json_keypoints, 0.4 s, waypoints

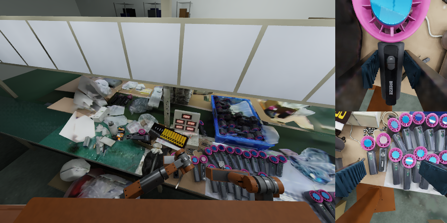R 312 -265 161, 47 -3 -88, -7 -100 0, 88. L 389 -48 53, 22 2 -97, 5 -100 -1, 34. Base. Camera 57 -1 821, 75 1 -66, 1 -100 0
{"right": {"points": [255.5, -261.4, 267.1, 315.7, -211.3, 161.3, 307.6, -319.0, 160.9]}, "left": {"points": [362.0, -50.2, 169.5, 390.0, -75.4, 52.4, 387.4, -21.0, 52.7]}, "base": [0.0, 0.0, 0.000]}

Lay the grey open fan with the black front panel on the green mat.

{"right": {"points": [255.5, -261.0, 267.4, 315.4, -210.7, 161.6, 307.8, -318.4, 161.2]}, "left": {"points": [362.4, -35.5, 269.6, 387.4, -48.1, 152.5, 389.8, -28.3, 152.6]}, "base": [-0.1, 0.0, 0.000]}
